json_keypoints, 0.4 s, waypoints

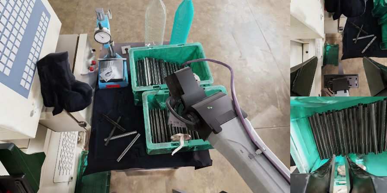R 279 -119 172, 43 1 -90, -14 -99 -7, 18. L 155 234 369, 81 -1 -59, -1 -100 0, 87. Camera 107 -10 706, 43 -2 -90, -5 -100 0
{"right": {"points": [227.4, -119.4, 280.7, 281.5, -100.2, 173.6, 276.4, -137.4, 171.0]}, "left": {"points": [57.8, 235.0, 439.8, 154.1, 180.8, 368.7, 155.2, 287.7, 369.1]}}

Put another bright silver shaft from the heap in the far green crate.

{"right": {"points": [192.7, 19.0, 294.8, 259.4, 14.5, 193.4, 240.6, -17.5, 189.3]}, "left": {"points": [58.0, 235.0, 439.9, 154.3, 180.7, 368.8, 155.4, 287.7, 369.2]}}
